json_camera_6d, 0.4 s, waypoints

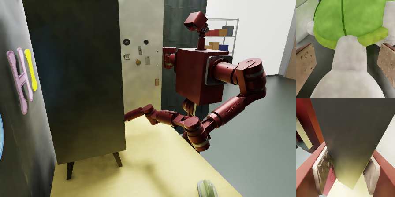R 52 -287 1205, 65 63 -41, -68 25 -69, 27. L -249 158 1008, -88 37 30, 34 4 94, 62. Camera 677, 0 -94 -34
{"right": {"position": [0.052, -0.287, 1.205], "rotation": [0.333, -0.733, -0.593, -0.678, 0.251, -0.690], "gripper": 0.027}, "left": {"position": [-0.249, 0.158, 1.008], "rotation": [-0.335, -0.928, 0.163, 0.336, 0.044, 0.941], "gripper": 0.062}}

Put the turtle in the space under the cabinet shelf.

{"right": {"position": [0.052, -0.287, 1.205], "rotation": [0.334, -0.734, -0.592, -0.678, 0.250, -0.691], "gripper": 0.000}, "left": {"position": [-0.175, 0.122, 1.000], "rotation": [-0.347, -0.894, -0.282, 0.070, -0.324, 0.943], "gripper": 0.062}}
